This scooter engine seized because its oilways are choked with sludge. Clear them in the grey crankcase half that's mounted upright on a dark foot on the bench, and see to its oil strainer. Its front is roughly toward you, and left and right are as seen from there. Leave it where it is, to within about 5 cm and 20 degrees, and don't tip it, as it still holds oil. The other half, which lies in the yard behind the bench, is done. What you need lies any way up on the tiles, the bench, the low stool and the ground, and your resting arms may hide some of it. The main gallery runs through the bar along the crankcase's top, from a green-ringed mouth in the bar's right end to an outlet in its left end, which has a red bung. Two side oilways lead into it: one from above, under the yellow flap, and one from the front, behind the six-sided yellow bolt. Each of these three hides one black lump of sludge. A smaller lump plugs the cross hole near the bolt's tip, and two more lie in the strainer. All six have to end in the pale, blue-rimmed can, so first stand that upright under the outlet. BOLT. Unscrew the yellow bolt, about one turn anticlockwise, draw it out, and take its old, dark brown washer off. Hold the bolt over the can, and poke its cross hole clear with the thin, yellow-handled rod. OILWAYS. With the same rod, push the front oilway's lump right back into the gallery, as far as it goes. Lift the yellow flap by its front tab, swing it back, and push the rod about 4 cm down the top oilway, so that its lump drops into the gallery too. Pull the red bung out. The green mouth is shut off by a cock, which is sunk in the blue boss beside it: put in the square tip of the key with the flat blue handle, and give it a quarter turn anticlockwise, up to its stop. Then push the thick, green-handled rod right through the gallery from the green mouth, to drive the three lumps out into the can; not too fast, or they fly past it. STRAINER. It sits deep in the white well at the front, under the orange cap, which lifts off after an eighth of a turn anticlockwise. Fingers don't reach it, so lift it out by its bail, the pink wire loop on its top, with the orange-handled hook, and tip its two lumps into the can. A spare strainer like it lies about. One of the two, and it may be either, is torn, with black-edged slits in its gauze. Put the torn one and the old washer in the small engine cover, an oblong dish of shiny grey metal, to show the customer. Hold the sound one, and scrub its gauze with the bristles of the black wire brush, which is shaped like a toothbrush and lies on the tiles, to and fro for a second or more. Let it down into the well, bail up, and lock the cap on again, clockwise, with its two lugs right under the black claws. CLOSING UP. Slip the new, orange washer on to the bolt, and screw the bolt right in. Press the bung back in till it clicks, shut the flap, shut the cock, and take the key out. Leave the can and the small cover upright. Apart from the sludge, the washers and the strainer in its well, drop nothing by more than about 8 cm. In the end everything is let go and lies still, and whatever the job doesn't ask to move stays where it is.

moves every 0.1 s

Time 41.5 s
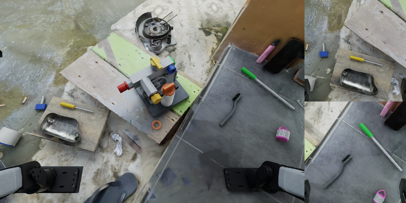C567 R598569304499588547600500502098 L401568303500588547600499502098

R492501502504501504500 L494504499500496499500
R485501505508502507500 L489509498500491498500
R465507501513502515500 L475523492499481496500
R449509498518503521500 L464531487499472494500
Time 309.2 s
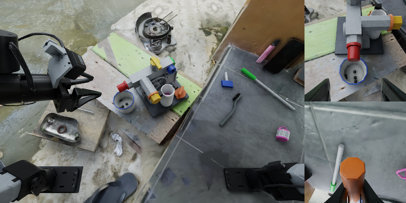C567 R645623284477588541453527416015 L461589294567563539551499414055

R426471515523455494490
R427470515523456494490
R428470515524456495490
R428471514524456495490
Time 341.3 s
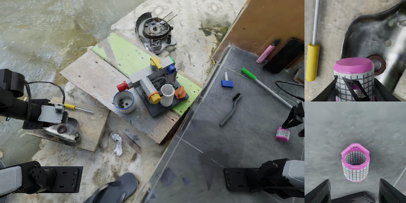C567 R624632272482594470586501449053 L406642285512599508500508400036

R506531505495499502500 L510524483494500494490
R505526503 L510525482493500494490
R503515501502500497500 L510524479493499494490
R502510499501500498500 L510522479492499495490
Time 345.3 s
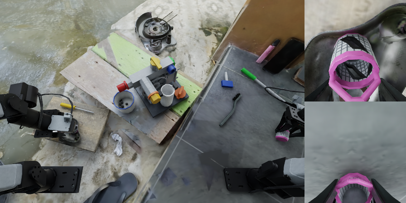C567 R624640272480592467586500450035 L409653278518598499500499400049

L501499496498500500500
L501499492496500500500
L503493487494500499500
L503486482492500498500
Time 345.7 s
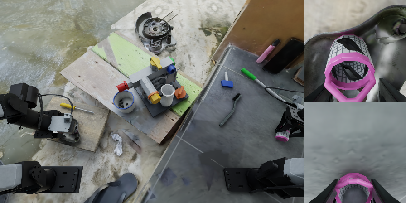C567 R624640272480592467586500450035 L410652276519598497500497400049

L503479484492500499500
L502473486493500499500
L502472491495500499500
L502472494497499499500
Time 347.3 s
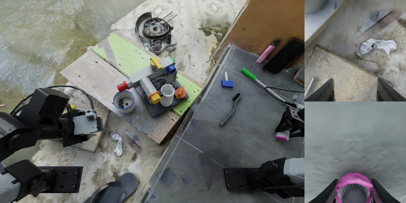C567 R624640272480592467586500450035 L447633274536591520524512404046

L576479511510473479494
L577480510509475478500
L576483508506477480500
L576481508506479481500
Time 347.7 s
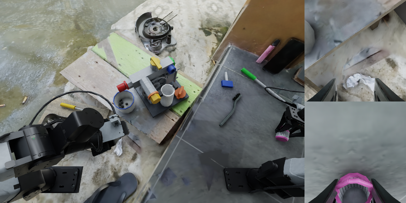C567 R624640272480592467586500450035 L469632270544585529537512408041

L578477510506481481500
L580476511506482481500
L578479512506483483500
L576482512505485486500
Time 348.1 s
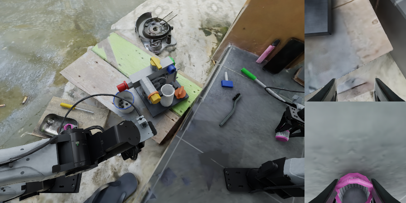C567 R624640272481592467586500450035 L491632269547581534548509413041

L574483512506485487500
L573484512506486487500
L572485511507486488500
L571487511507486489500
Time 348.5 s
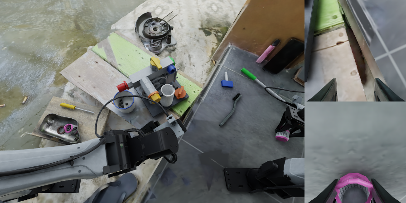C567 R624640272480592467586500450035 L516631271548577542557508418041

L571487512507486489500
L568488511506486491500
L565491510506487492500
L563493508506487493500
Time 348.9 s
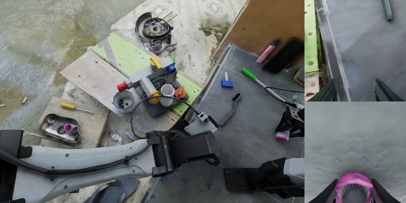C567 R624640272480592467586500450035 L536629274550572548564506424041

L565493505505489492500
L568491502504491490500
L556490501504493489500
L541490500503494490500
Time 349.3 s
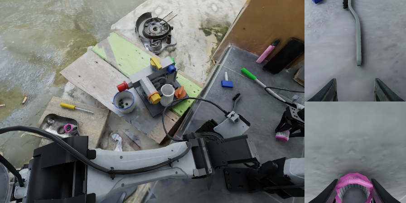C567 R624640272480592467586500450035 L560627274554565553569501428041

L520493500503495494500
L511495501503496496500
L505497501503496497500
L505497500503496497500
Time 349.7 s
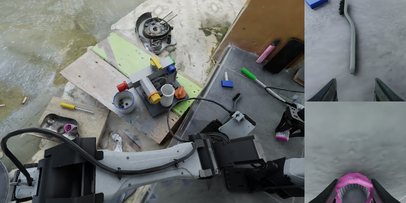C567 R624640272481592467586500450035 L563626275555564554570500429041

L505497500503497497500
L505497500503497497500
L505497499502498497500
L505497500502498497500
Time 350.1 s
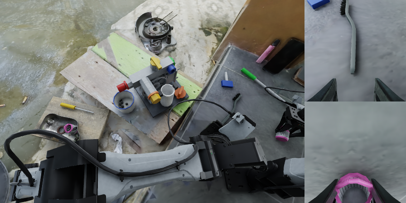C567 R624640272481592467586500450035 L563627274554563556571501430041

L504496501501499497500
L503496502
L502497501
hold
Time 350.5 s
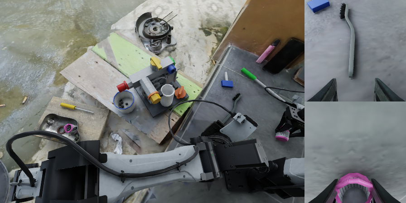C567 R624640272481592467586500450035 L564626275555561557572500431041

hold
hold
hold
L508502503500503498500
L517504506500506495500
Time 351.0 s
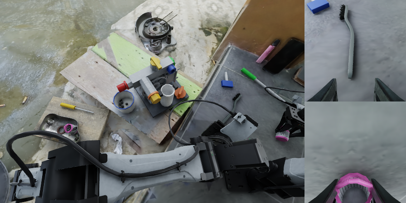C567 R624640272481592467586500450035 L565626275556560557572499430041

L519515514500507497500
L516524519500507500500
L510523519500505502500
L507520517500503502500
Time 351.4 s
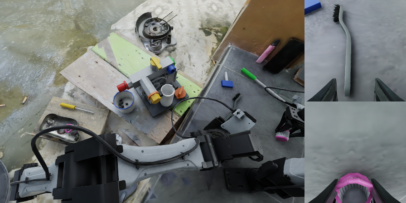C567 R624640272481592467586500450035 L569632280558560555569498428041

L508514512500503502500
L509511510
L507512509500502502500
L504513510
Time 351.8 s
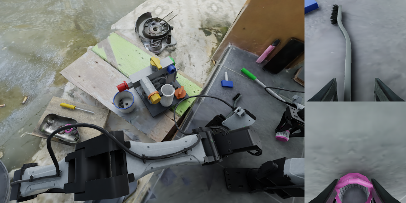C567 R624640272481592467586500450035 L573635282559559555569498427041

L503513509
L501513508500501503500
L500514507500501503500
L500513506500502503500
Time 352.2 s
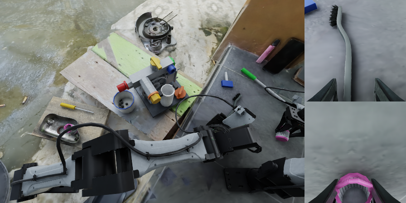C567 R624640272481592467586500450035 L574637284559559555569498428041

L499512505500502503500
L499511505500502503500
L500507504
L500506504
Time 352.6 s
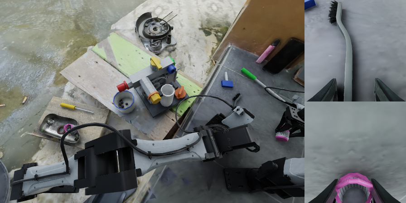C567 R624640272481592467586500450035 L574639284559559555569499428041

L499505504
L498506503
L498506503
L498506503
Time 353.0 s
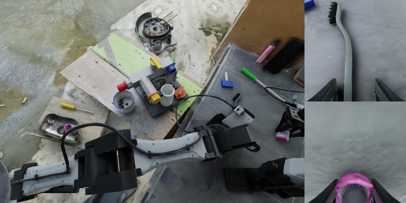C567 R624640272481592467586500450035 L574639285559559555569500427041

L498506503
L499505502
L499503500
L499503499
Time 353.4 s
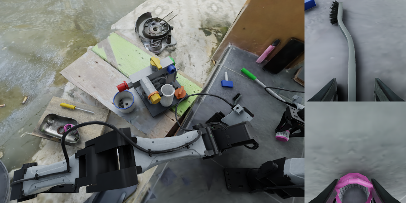C567 R624640272481592467586500450035 L574639286559560555568500427041

L499503498
L499503498
L499503498
L499503499
L499503499
L499503499
L499503499
L499503499
L499502499
L499502499
L499502499
L499502499
L499502499
L499502499
L499502499
L499502499499500500460
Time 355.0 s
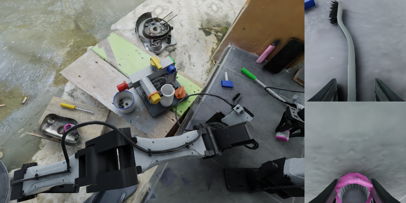C567 R624640272481592467586500450035 L574639286559560555568500427029

L499502499499500500460
L499502500500499500483
L500502499499500500494
L500502500499500500494
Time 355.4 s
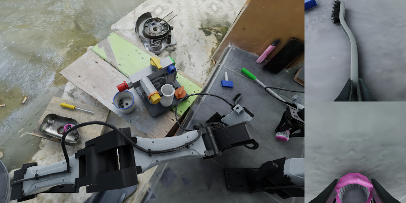C567 R624640272481592467586500450035 L574639286558560555568501427007

L499502500499500500494
hold
hold
L500502499
hold
hold
hold
hold
L499502499
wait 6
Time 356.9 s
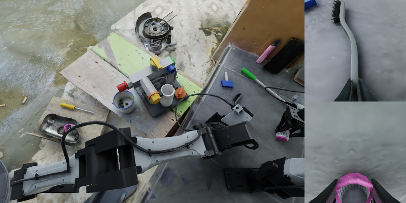C567 R624640272481592467586500450035 L574639286558560555569500427007

hold
L502488502503500498494
L505474504506500495494
L505462505513504496494
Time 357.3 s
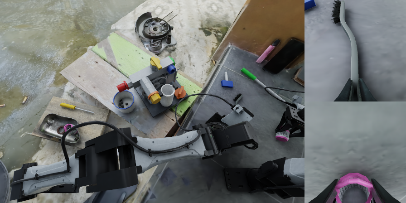C567 R624640272481592467586500450035 L574639286559559555568499427007

L504450506521508498494
L500443507528512502494
L498436508532513504494
R499499498499500501490 L497435510536513507494
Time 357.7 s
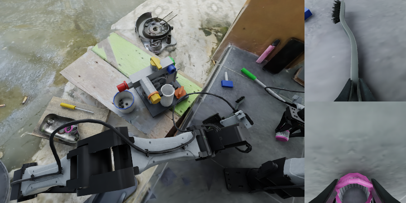C567 R624640272481592467586500450035 L572639285562557554556516419007

R497498497498500502490 L497435511538514508494
R492490492496500504490 L497436512540514509494
R488482487493499506490 L496437512541514510494
R483466487494499509490 L496438512542514512494
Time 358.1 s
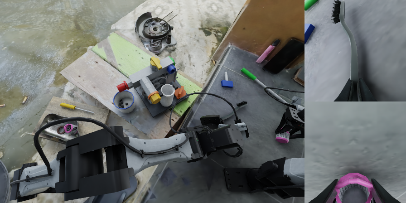C567 R622639270477590463586501450035 L566638285562554557527553420007

R482451491496498510490 L496439511543514513494
R476448508504491512490 L496440510543514514494
R468451520510483515490 L496439510542513514494
R460467527512477517490 L496439509541513514494
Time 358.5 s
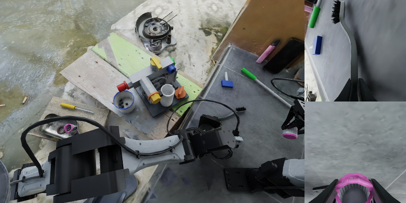C567 R617626274474590465591509459035 L562638286562550561495580440007

R459480529513474518490 L495440508540512515494
R459486527512474519490 L494441506538511514494
R459486525511474519490 L494443505537511514494
R458486524510474519490 L493448503533510514494
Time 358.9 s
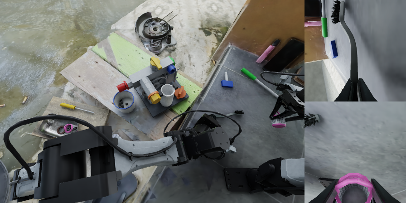C567 R605622282470590467595526486035 L558633286562544564469590469007

R457487523509473520490 L493452503531509514494
R459490524508473519490 L494456502527507513494
R461492526508474517490 L494461502524506512494
R465498523507477514490 L496465502518503507494
